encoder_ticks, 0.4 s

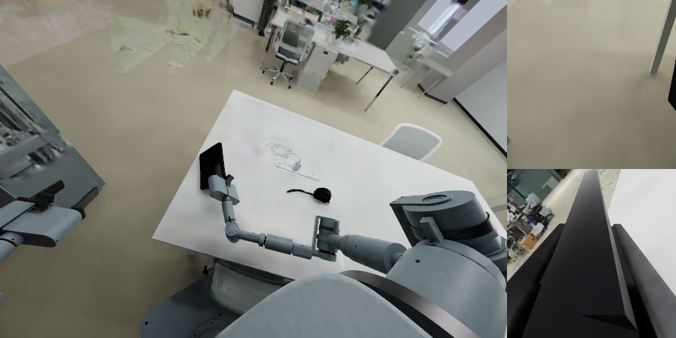R joints 136 -76 -144 -73 114 -61 -32, 646 -288 108, 95 -28 -15, -31 -67 -68, 16. L joints -112 -78 121 -114 -8 36 3, 677 191 192, 75 -52 -40, -58 -82 -2, 88. Base. Head -34 60. Camera 254 -29 803, 37 -48 -80, -49 -83 27
3596,1186,406,1220,3346,1358,1680,16,771,1158,3424,750,1953,2455,2083,88,0,0,2048,1661,2731

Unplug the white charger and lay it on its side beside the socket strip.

3595,1182,407,1227,3357,1358,1674,49,771,1158,3424,750,1953,2455,2083,88,0,0,2048,1661,2731
